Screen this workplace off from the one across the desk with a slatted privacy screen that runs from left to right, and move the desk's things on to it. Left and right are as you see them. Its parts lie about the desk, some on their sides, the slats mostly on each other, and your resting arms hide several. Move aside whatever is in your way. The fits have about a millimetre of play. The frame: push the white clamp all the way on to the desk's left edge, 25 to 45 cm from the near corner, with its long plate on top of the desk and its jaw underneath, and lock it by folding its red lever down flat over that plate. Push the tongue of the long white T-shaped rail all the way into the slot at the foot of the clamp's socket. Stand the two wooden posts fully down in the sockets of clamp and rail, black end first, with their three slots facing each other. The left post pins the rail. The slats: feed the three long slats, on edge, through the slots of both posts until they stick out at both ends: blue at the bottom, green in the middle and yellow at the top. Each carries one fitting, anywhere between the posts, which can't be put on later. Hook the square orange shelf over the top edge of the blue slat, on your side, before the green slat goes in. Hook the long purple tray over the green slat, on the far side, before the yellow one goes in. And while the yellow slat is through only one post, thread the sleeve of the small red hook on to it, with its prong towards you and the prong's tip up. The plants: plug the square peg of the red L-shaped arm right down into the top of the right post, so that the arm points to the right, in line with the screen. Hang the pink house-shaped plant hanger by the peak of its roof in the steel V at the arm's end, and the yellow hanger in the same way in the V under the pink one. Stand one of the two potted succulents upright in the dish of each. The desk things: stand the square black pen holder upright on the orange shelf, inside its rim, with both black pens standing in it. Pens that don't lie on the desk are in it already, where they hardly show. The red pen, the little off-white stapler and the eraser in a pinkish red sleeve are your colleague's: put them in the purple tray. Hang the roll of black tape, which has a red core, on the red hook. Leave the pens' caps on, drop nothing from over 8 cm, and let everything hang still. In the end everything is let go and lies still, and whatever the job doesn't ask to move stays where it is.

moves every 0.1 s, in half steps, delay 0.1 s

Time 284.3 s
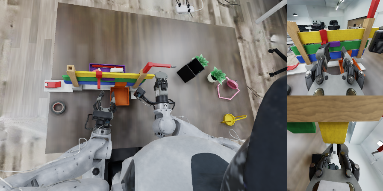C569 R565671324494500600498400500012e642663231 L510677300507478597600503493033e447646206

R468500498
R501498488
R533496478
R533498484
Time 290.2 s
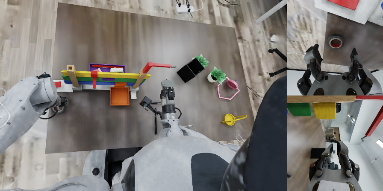C569 R572666313494500600498400500012e651660226 L454710284501600499594500533093e427616215

L502546498
L502542496
L500528496
L502514498
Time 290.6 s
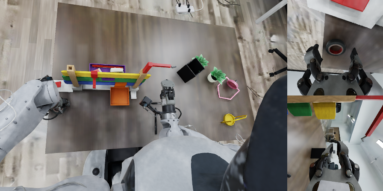C569 R572666313494500600498400500012e651660226 L454718283501600498594500533093e429620216

L500506500500500500460
L500502500500500500460
L500500500500500500460
L500500500500500500460
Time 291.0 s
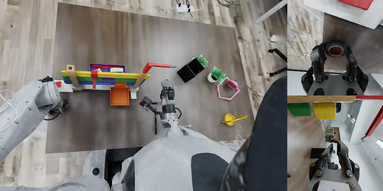C569 R572666313494500600498400500012e651660226 L454719283501600498594500533065e429620216

L500500500500500500460
L500500500500500500460
L500486500
L500472500
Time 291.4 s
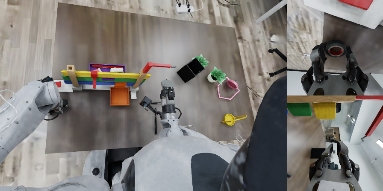C569 R572666313494500600498400500012e651660226 L454718283501600498594500533065e428619216

L498452502
L498442502
L496462504
L496486504
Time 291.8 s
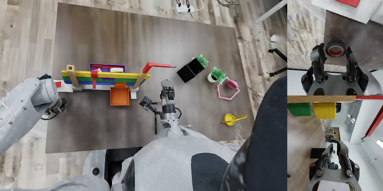C569 R572666313494500600498400500012e651660226 L454710283501600498594500533065e427615215

hold
hold
L512488505516502505490
L529478510533504508490
L538476499534508506490
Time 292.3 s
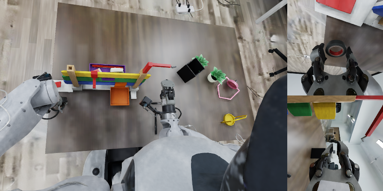C569 R572666313494500600498400500012e651660226 L458707286498599515595498532065e425610212

L536476498532508506490
L534476498535506508490
L538478497535506508490
L538480495533506508490
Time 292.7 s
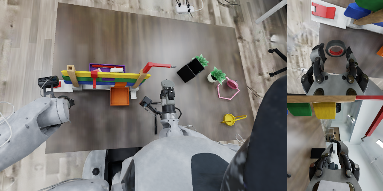C569 R572666313494500600498400500012e651660226 L464701288493591541596495527065e424603208

L538478497533506508490
L538478499535506508490
L538480497534506506490
L540482497532506506490
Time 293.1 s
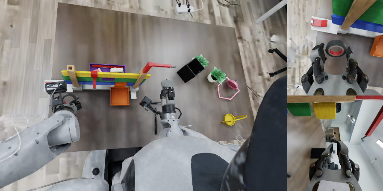C569 R572666313494500600498400500012e651660226 L471695291490576564598495521065e425605205

L540480497534504506490
L542480499534504504490
L540482497532504506490
L536482499534504506490e525560456
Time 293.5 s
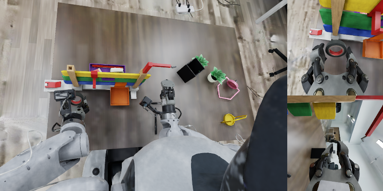C569 R572666313494500600498400500012e651660226 L478689292489558581598495517065e427612201

L536482499534504506490e531560454
L534482500534504506490
L534482502534504506490
L534484502534504506490
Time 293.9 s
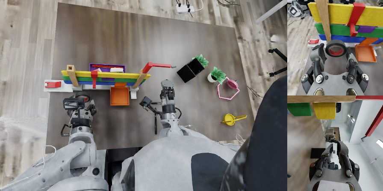C569 R572666313494500600498400500012e651660226 L486683294491530595599496511065e434625193

L536480503534504506490
L536478505535504508490e550556462
L536478505537504507490e555556462
L517490507522500504490
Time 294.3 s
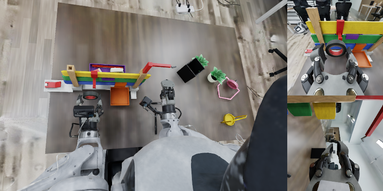C569 R572666313494500600498400500012e651660226 L493678295493505600600499507065e441634189

L507498510510500501490
L507494512508502501490
L507496512508502501490e523518484
L507494512508500501490e527520482
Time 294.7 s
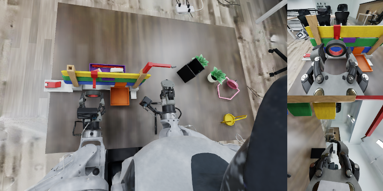C569 R572666313494500600498400500012e651660226 L495676297495499600600500505065e445638187

L501498508506498500490
L502500504
hold
hold
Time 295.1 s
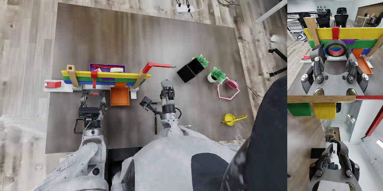C569 R572666313494500600498400500012e651660226 L495676298494497600600499506065e448640186

hold
L499498512
L498496524500498502490
L497496536
L497496540e516518505
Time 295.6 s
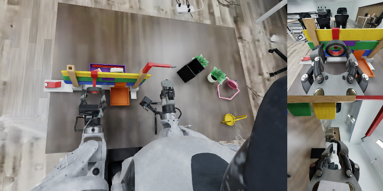C569 R572666313494500600498400500012e651660226 L494676303493497600600500507065e448642187

L500498524e518514493
L495500520
L498504522
L496500524
